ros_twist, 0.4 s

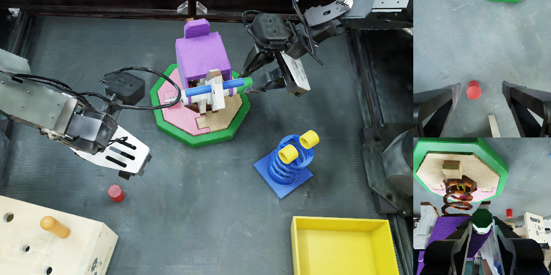R 129 -110 138, -15 68 -72, -96 -27 -5, 26. L -33 116 113, 16 -16 -97, -44 -90 8, 45. Camera -261 -11 699, 44 -4 -90, 1 -100 5

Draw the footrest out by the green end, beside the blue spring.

right_twist: {linear: {x: 0.000, y: 0.000, z: 0.000}, angular: {x: 0.00, y: 0.00, z: 0.00}}
right_gripper: {position: 0.000}
left_twist: {linear: {x: 0.055, y: -0.049, z: 0.072}, angular: {x: -0.30, y: -0.38, z: -0.47}}
left_gripper: {position: 0.039}
